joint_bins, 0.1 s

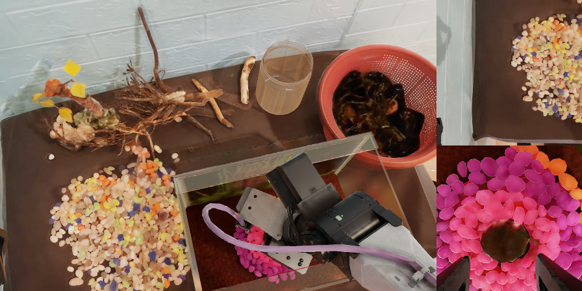R joints 19 79 48 -47 -7 -30, 238 -124 83, 15 18 -97, 77 -63 0, 42. L joints 13 75 90 -79 5 11, 275 277 296, 45 1 -89, 2 -100 0, 90. Camera 150 0 754, 37 -8 -92, -22 -98 0

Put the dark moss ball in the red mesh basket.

128 129 127 130 128 128 117 128 128 128 128 128 128 255
